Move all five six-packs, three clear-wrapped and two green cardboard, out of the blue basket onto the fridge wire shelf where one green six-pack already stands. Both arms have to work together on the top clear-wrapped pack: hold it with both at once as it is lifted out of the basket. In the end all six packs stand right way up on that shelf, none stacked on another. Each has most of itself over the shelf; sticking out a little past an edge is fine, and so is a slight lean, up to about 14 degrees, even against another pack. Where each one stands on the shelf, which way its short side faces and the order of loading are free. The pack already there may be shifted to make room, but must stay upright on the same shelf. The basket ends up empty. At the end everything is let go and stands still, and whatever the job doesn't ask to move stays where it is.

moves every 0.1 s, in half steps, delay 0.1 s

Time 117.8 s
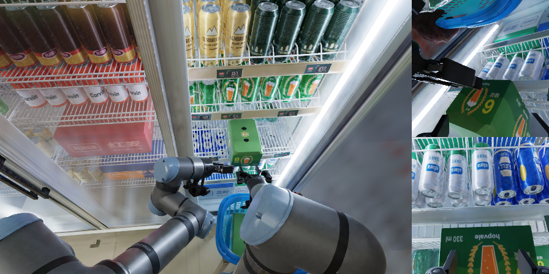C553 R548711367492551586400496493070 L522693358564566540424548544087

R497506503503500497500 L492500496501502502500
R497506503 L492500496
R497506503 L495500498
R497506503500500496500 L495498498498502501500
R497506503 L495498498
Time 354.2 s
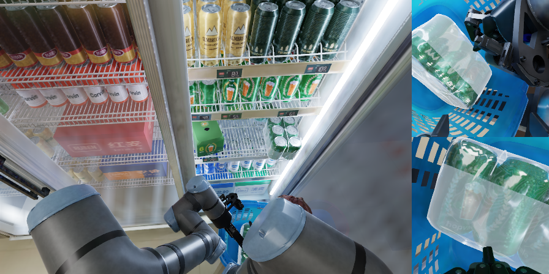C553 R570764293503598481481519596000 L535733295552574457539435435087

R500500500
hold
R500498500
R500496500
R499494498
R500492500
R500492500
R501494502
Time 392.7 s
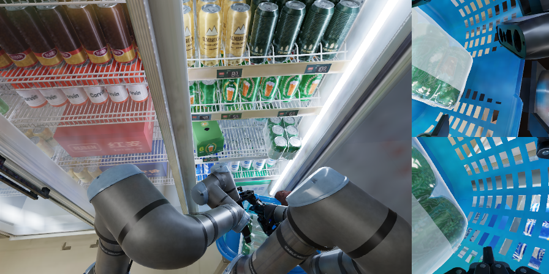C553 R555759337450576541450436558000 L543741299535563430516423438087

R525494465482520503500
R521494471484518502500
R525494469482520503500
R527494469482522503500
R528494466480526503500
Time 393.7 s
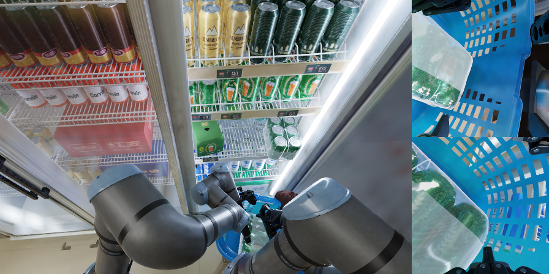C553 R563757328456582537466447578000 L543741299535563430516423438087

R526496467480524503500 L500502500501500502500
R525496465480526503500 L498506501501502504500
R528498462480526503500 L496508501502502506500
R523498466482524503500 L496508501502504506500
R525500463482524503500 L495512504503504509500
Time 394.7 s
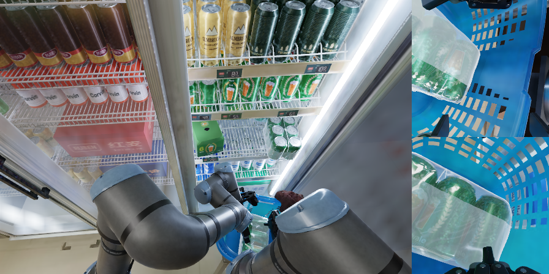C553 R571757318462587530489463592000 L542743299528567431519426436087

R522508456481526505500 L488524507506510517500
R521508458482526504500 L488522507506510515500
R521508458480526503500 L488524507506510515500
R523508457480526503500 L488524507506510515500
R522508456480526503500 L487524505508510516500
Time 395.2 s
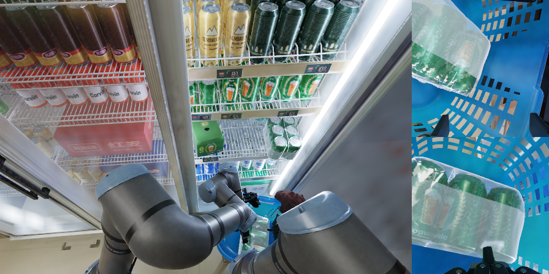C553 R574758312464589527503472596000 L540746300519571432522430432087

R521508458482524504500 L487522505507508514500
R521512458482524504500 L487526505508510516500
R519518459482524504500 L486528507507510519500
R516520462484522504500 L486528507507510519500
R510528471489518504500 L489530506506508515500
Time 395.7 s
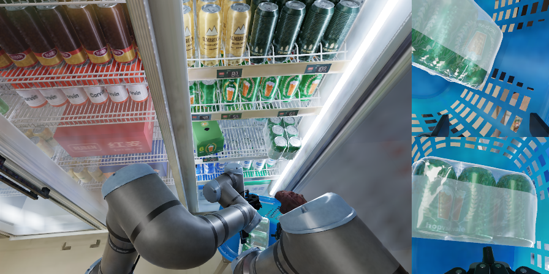C553 R577760306466591523516481597000 L538750301510575434524434429087

R506536481493512503500 L491532503504506511500
R501540487494508502500 L494532502503506509500
R499544492 L496532501502504506500
R498542494 L498530501
R497540497 L501528502
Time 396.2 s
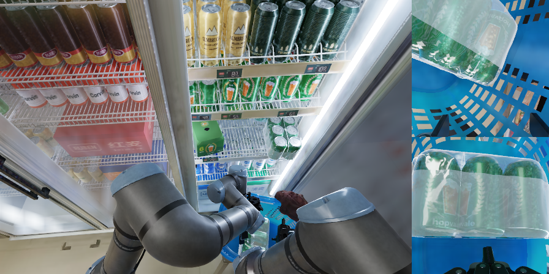C553 R578765303466591522522485596000 L536754302503577436525437426087

R497538499 L501526502
R497528499 L502520499
R496526500501500502500 L502520499
R496524500 L502518499
R496524500 L502518499
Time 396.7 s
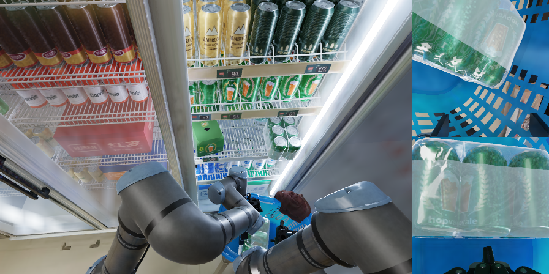C553 R578770303466591521523486596000 L536758302502577436525438426087

R496522500 L500518500
R497522499 L500518500
R497520499 L499516498
R497518499 L499514498
R497514499 L499514498
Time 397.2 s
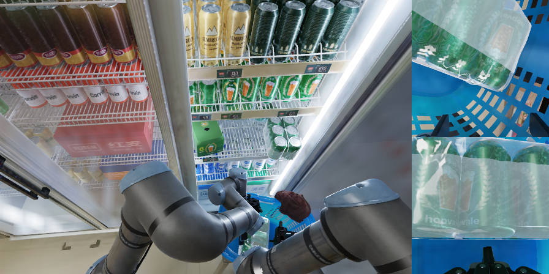C553 R578773303465591522523486596000 L537760302502577436525438426087

R497512499 L499514498
R497510499 L499514498
R497508499 L500514500
R497508499 L500514500
R497506499 L500512500
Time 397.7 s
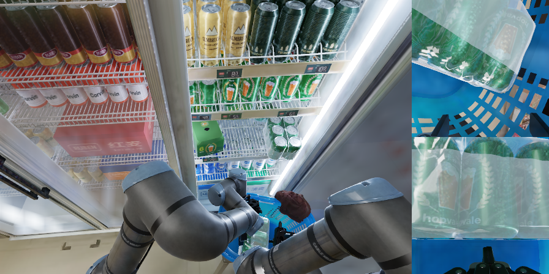C553 R578775303465591522523486596000 L536761302502577436525438426087

R497506499 L502512499
R497506499 L502512499
R497506499 L502510499
R497506499 L502510499
R497504499 L502510499
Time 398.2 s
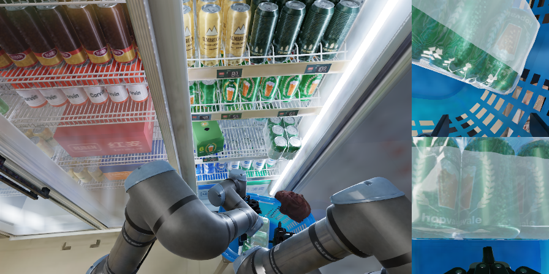C553 R578776303465591522523486596000 L537763302502577436525438426087

L500510500
L500510500
L500510500
L500510500
L500508500
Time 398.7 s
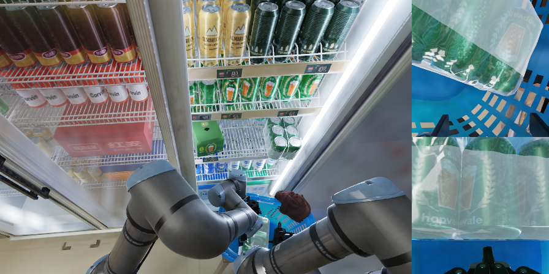C553 R577777303465591522523486596000 L537764302502577436525438426087

L500506500
L500504500
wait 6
R496500501
R493500503501498502500
R487500505
R483500506
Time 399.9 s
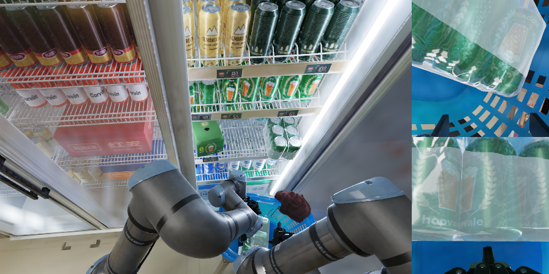C553 R577777303465591522522486596000 L537765302502577436525438426087

R479500508500498504500
R478500508500496506500
R478500508501496508500
R478500508502496510500
R479500508503496507500
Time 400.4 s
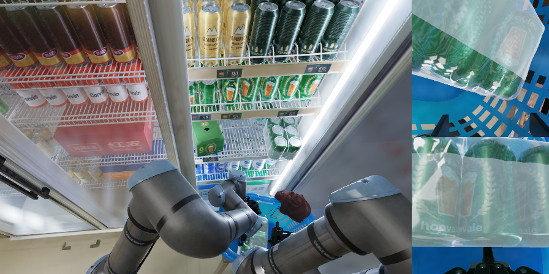C553 R574777304462590521521486597000 L537765302502577436525438426087

R481502507503496507500
R483502506503496507500
R486502507502498506500
R486500507502498506500
R489500506
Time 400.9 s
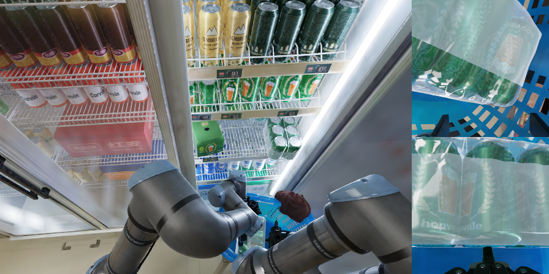C553 R572777305459589522520486597000 L537765302502577436525438426087

R491500503500498504500
R491500503
R491500503500498504500
R491500503
R491500503501498504500
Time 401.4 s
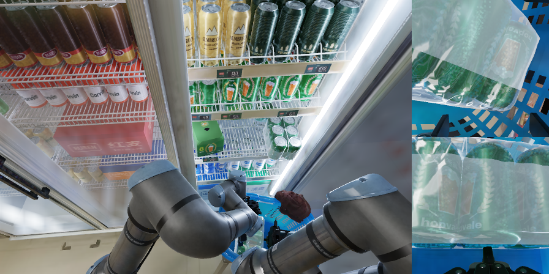C553 R570777306457588521520486597000 L537765302502577436525438426087

R493500505
R493500505501498504500
R493502503
R491502503502498506500
R491500503
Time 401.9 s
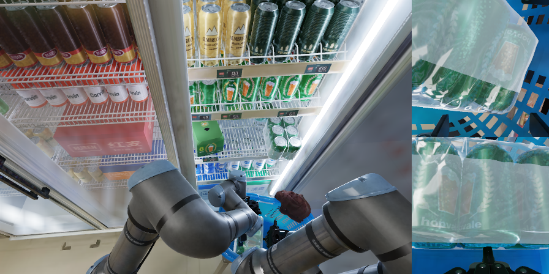C553 R569777306455587521519486597000 L537765302502577436525438426087

R493500503
R493500503
R493500503501498504500
R493500503
R494500502
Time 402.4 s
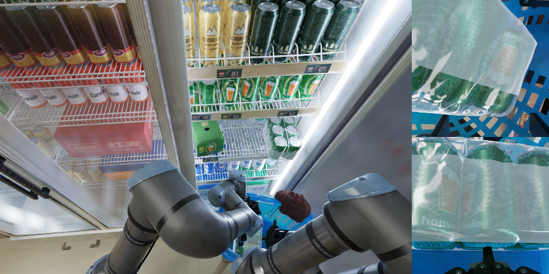C553 R568777306454586521519486597000 L537765302502577436525438426087

R496500501
hold
hold
hold
L502502499
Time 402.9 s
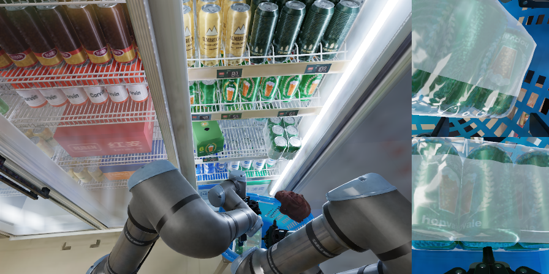C553 R568777307453585521518486597000 L537765302502577436525438426087

L504502499
L506502498
L506502498
L506502498
L506502498
L506502498
L507502497
L506502498
L500500500
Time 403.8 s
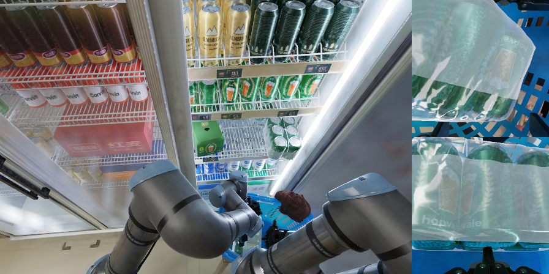C553 R568777307453585521518486597000 L538765301502577436525438426087

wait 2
L496498501
L494498502
L493498503
L491498503
L488498502
L490498502
L493496503
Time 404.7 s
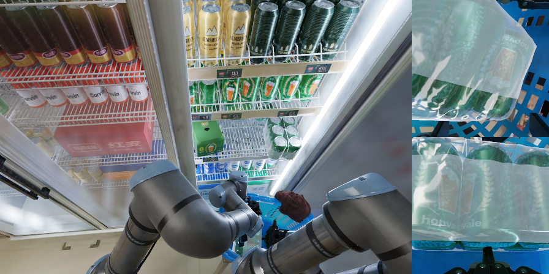C553 R568777307453585521518486597000 L537765301502577436525438426087

L493496503
L494498502
L494498502
L496498501
hold
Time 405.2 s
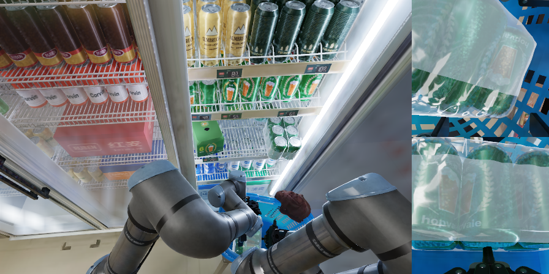C553 R568777307453585521518486597000 L536765301502577436525438426087

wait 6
R498500501 L504502500
L504502500
L506502500
L506502500
R498500501 L506502500
L506502500
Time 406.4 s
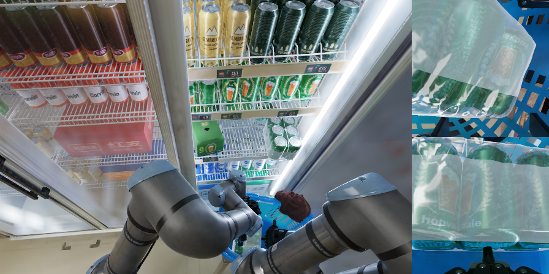C553 R567777307453585521518486597000 L537765302502577436525438426087

L506502500
R497500499 L506502500
L506502498
L506504498
L506504498
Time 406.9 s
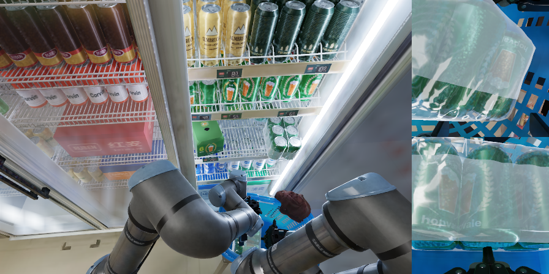C553 R567777307453585522518485597000 L537765302502577436525438426087

R497500499 L506504500
L506502500
L506502500
L506502500
L506500500
L506500500
L506500500
L506500500
L506500500
L506500500
L506500500
R497498499 L508498499
R500498500 L510498498
R502498499498502501500 L512494498
R503498501 L514492497
R507500502498504501500 L518486497
R510500503498506501500 L522484496499500496500
R512500504498506501500 L526480497
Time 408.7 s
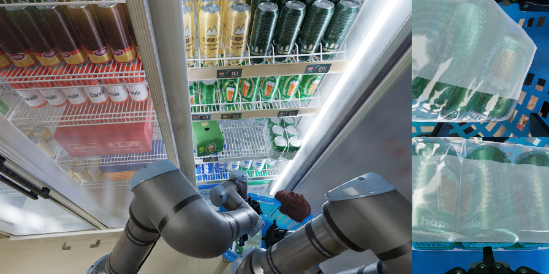C553 R568777307453586521519486597000 L538765302501577436526438426087

R512500504498508501500 L528478496498498494500
R514500503497506499500 L531478497500498494500
R513500501496506500500 L531478497500498494500
R510500503 L526482497500500494500
R509500501498504501500 L526484497
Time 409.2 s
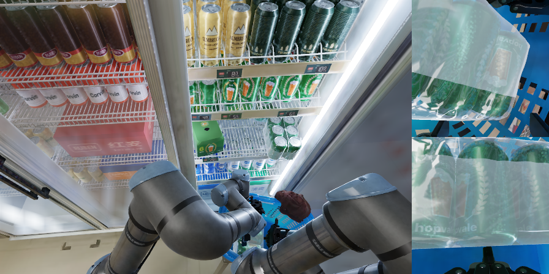C553 R570777307454586522522487597000 L540763301502576435526437427087

R507500502498504501500 L525484497
R507500502 L525486497
R504500500 L523486498
R504500500498504501500 L523486498499498496500
R504502499 L523488498
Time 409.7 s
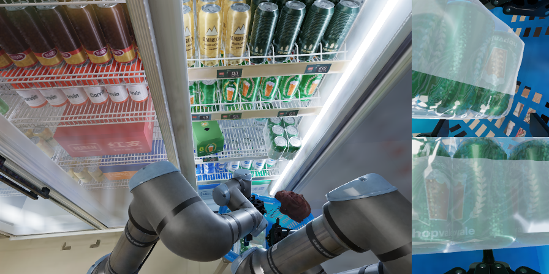C553 R571777308455587522524488596000 L542761301503576435525437427087

R504502499 L520488497
R504502499498504501500 L520488497
L520488497
R502502499 L518490497
R502500499 L518490497
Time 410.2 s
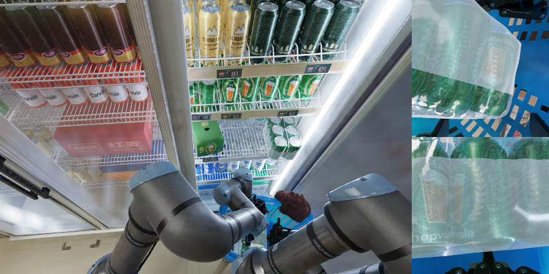C553 R572777308456587522525489596000 L544760301504576435526436427087

R502500499 L518490497
R502500499500502500500 L518490497
R502500499 L518490497500500496500
L516490498
R501502497497502499500 L516492498
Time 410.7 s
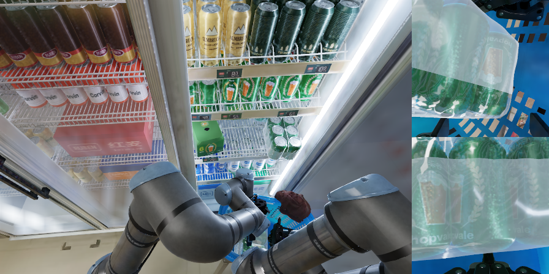C553 R573777308456587522526489596000 L545759300504576435526436427087

L516492498
R499502498 L516492498
R499502498 L516492498
L516492498
R499502498 L516492498
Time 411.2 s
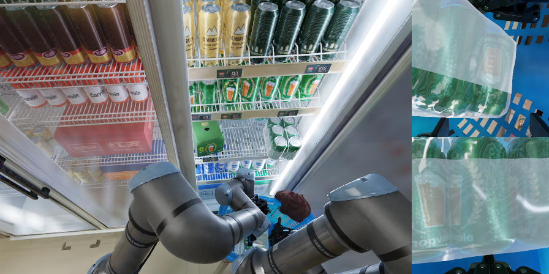C553 R574777308457588522526489596000 L546759300504576435525436427087

L515494499
L513494500
L513494500
R496500500 L510496498
R496500500 L510496498
R496500500 L510496498
R496500500 L510496498
R496500500 L510496498
R496500500 L510496498
R496500500 L510496498
R496500500 L510496498
R496500500 L510496498
R496500500 L510496498
R496500500 L510496498
R501502497500502500500 L515492499498500494500
R507504495497504499500 L520490497497498491500
R516496492498502494500 L525486497497496491500
R521486488499502492500 L526486497496496489500
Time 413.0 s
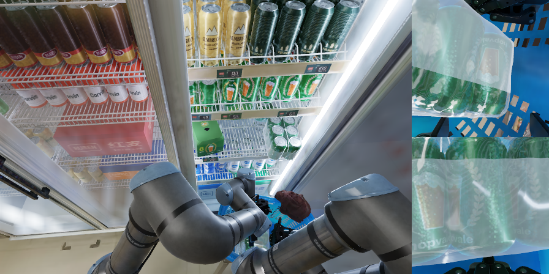C553 R575778307458588522527489596000 L547758300505576435525436428088

R519484487501500491500 L523488498497496491500
R522476485500498489500 L521488499497496493500
R524472485502496489500 L518488497495496493500
R528468483501496487500 L518488497495496493500
R525474486502496489500 L515490499498498494500
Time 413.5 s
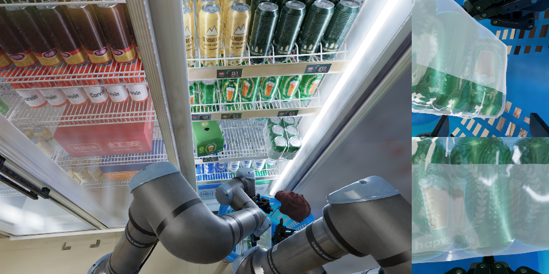C553 R578775306462590522526488596000 L550757299510574433524433429087

R525472486502496489500 L515492499498498494500
R527470486502496489500 L515492499498498494500
R529468485502494489500 L516490496498496494500
R525472486502496489500 L514492497
R525470486502494489500 L514492497496496495500
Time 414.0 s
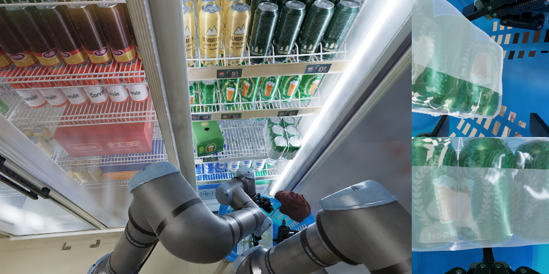C553 R581771304466592522523486596000 L552755299512573432523432431087

R523468487502494489500 L512492498496496495500
R521468488502494489500 L509492497496496495500
R522464490502492489500 L509492497496496495500
R522462490501490487500 L509492497496496495500
R518468491500492489500 L507494497496496495500
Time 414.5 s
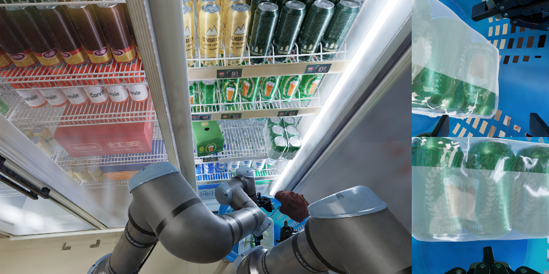C553 R584766302471593522519483597000 L554754299515571431523430432087

R516468492500492489500 L511492496496496495500
R516466492500492489500 L516490496495496493500
R517466494500490489500 L523488494495496493500
R517466494502490489500 L528486494495494491500
R516468496500490489500 L533486492495494491500
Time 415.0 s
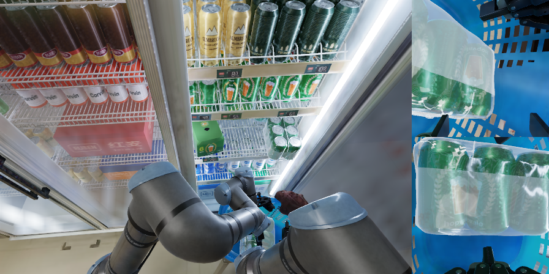C553 R586761301475594521514482597000 L555753298519569430522428434087

R516470498500490489500 L540488492495494491500
R515478499501494491500 L531492493495496493500
R513482500501494491500 L532494494495494493500
R511486500499494492500 L532494494495494493500
R508490499500496494500 L530496495495496493500
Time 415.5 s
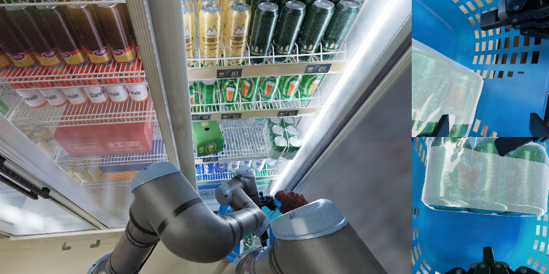C553 R588757300478595520509481598000 L560751297524567429521425437087

R504492500500496494500 L530496495495496493500
R504494500 L528498494496496495500
R504496500 L526498495496496495500
R503496501 L526498495496496495500
R504496500499498498500 L522500496496496495500
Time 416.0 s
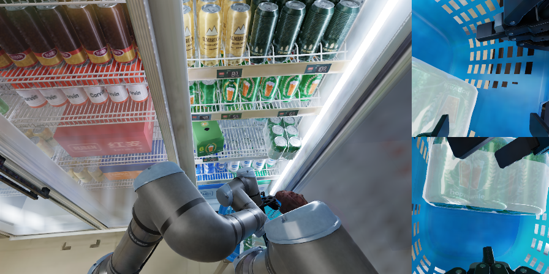C553 R588756301480596520506481598000 L564750296527564428520423439087

R503498501 L522500496496496495500
R503498503499498498500 L520500497
R503500503 L518500496
L516502496499498496500
R501500504499498498500 L516502496
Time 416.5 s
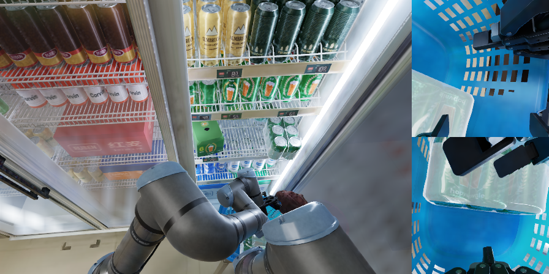C553 R588756301481596520505481598000 L567750296530563428520422440087

L514502497499498496500
L512502498
L510502498
L510502498499498496500
L510502498
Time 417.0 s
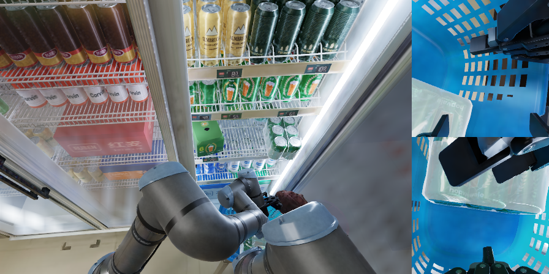C553 R588756301482596519504481598000 L569750296532562428519421441087

R501500502 L510502498
L509502497497498497500
L509502497
L509502497
R501500502 L509502497
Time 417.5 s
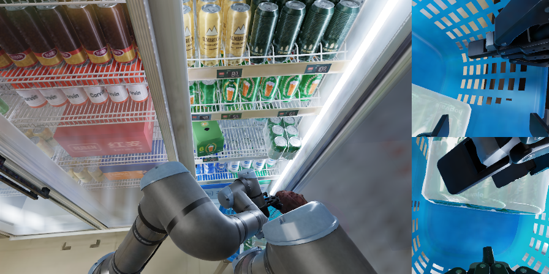C553 R588756301482596519504481598000 L571750296533561428518421442087

R499502503499500498500 L510502498499498498500
L510502498
L508502499499498496500
L506502498
L503502497
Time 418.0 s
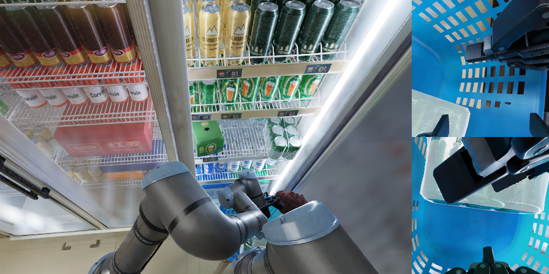C553 R589756302482597519504481598000 L572750296535560428518420442087

L501504497
hold
hold
hold
hold
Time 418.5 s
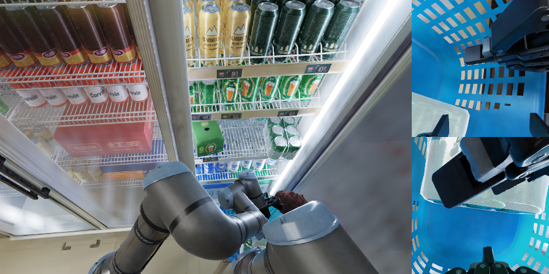C553 R588756302482597519504482598000 L572750295535559428517420443087

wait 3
L488498502501500504500
L478498504501502504500
L466498506505502507500
L458496507505504507500
L454496509505504507500
L452496507505506507500
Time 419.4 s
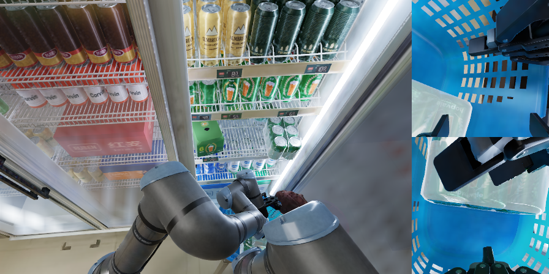C553 R588756302482597519504482598000 L569750296533561428519421442087

L462496506504504505500
R500502500 L460496506504504505500
R498504501 L460496506505504507500
R496506501499500503500 L456496508505504507500
R494508500 L452498509505504507500
